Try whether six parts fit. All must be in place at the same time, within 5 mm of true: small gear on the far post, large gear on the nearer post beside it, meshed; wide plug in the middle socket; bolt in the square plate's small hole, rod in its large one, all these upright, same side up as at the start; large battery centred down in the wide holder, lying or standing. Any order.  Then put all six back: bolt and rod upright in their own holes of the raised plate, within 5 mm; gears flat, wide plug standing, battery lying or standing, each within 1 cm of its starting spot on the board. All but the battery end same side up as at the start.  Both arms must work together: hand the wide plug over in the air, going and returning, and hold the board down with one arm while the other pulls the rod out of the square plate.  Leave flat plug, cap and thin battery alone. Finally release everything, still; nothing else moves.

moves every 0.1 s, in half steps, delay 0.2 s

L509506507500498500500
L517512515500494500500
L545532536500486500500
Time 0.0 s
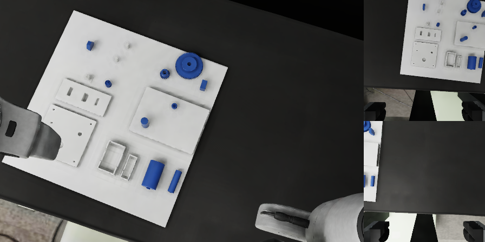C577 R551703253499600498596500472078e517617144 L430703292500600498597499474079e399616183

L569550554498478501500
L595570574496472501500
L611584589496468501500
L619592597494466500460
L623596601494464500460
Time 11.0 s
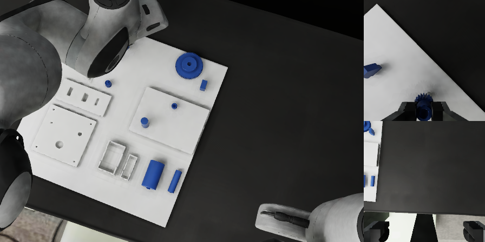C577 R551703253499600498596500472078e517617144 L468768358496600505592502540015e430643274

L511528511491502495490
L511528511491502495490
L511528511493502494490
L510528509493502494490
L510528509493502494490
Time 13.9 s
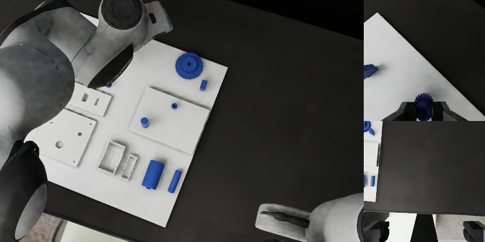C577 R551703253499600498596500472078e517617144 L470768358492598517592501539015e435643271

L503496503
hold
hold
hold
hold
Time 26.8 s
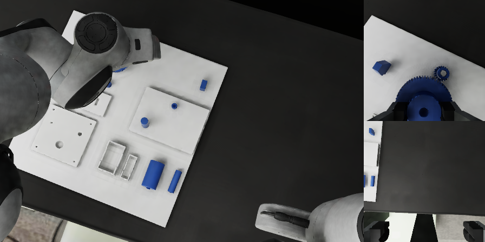C577 R551703253499600498596500472078e517617144 L464767349498598520600501509033e430637268

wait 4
L501502502
L501504502
L501508502
L501510502
L501512504
L501514504
L501514508
L501514513
L502516514
L503518514
L503520514
L505522513
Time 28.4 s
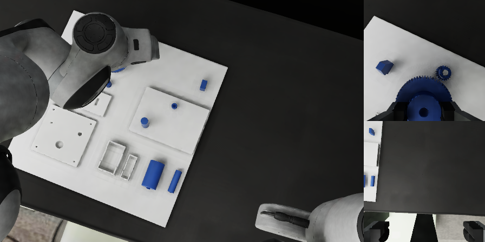C577 R551703253499600498596500472078e517617144 L463767349497598520600501508033e430637268

L505520513496502500490
L506518515493504499490
L506518515490504497490
L508516514488504498490
L508516514488502496490
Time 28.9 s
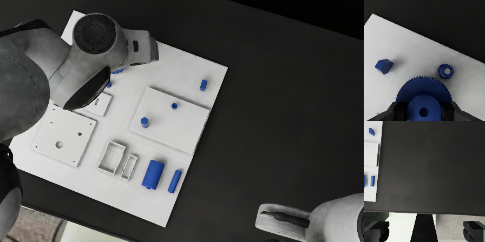C577 R551703253499600498596500472078e517617144 L463768349497598519600502506033e429637268

L510516513486502497490
L510518513486504497490
L512518513486506497490
L512520513486508497490
L512522513486508497490
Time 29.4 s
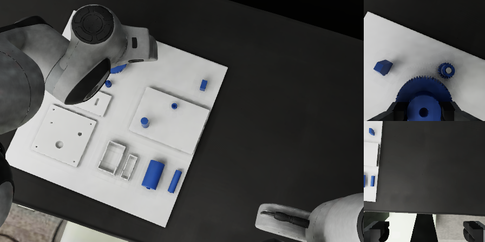C577 R551703253499600498596500472078e517617144 L462768349498599513600502503033e427637270

L512522513486508497490
L511524511486508497490
L511526511486508497490
L511526511486508497490
L511528511486506497490
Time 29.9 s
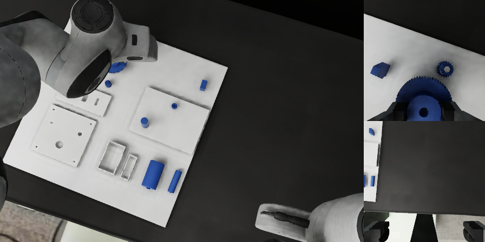C577 R551703253499600498596500472078e517617144 L462768349498600508600503496033e425638271

L511528511485506495490
L510528509488504496490
L510528509490500496490
L510528509491498495490
L512528508492498497490
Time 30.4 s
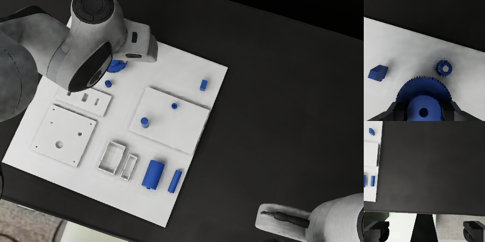C577 R551703253499600498596500472078e517617144 L462768350497600504600503491033e424639272

L510528509494498496490
L509528507494498496490
L508528503
L500500500500500500490
hold
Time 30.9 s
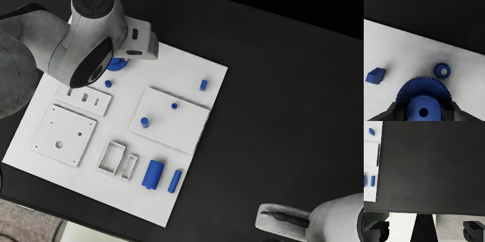C577 R551703253499600498596500472078e517617144 L463768350498600502600502492033e423639273

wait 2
L499498498500496500490
L501496497500492500490
L502492499500486500490
L502490499500482500490
L502486499498478501490
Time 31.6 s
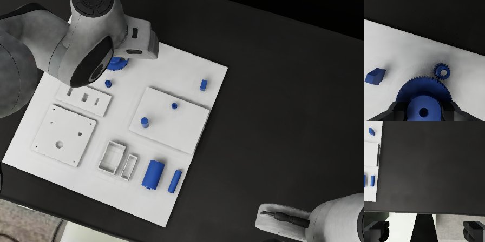C577 R551703253499600498596500472078e517617144 L463768351499600502600501492033e423640273

L504484499498478501490
L504480499501478502490
L504476499503478501490
L503476497512484504490
L502474495521488504490
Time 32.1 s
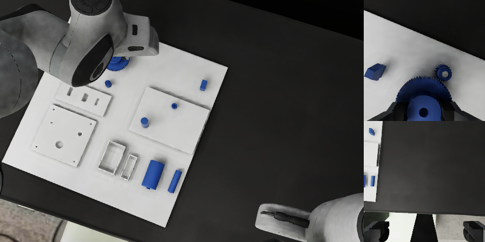C577 R551703253499600498596500472078e517617144 L463768350500600501600500502033e424640273

L501474493529492503490
L499472487534494504490
L500474489529496503490
L502478488524496501490
L500476489517496500490
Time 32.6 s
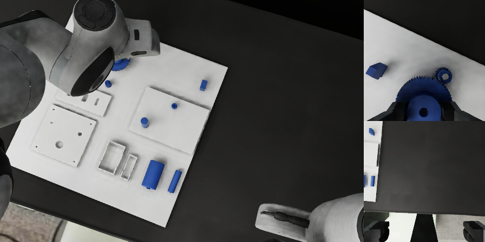C577 R551703253499600498596500472078e517617144 L464769350498599512600501507033e427639271

L500478489513496499490
L500476489509496501490
L501476491507498501490
L501476491506498500490
L501476491506498500490
